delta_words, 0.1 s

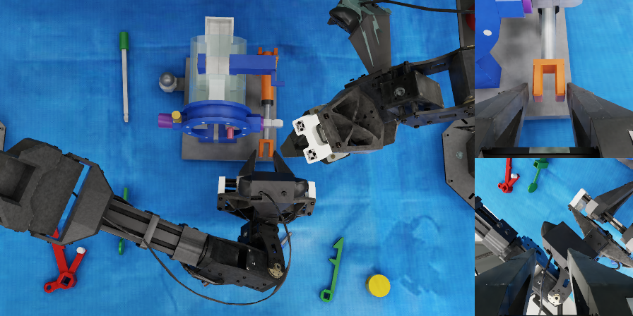R 83 538 131, -66 75 -10, 67 64 38, 20. L 66 757 164, 5 43 90, 100 0 -5, 23. Camera 809, 2 98 21, 100 -2 0

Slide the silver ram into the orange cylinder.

R right 0 tipaway 0 close 1 L away 5 tipaway 0 close 23
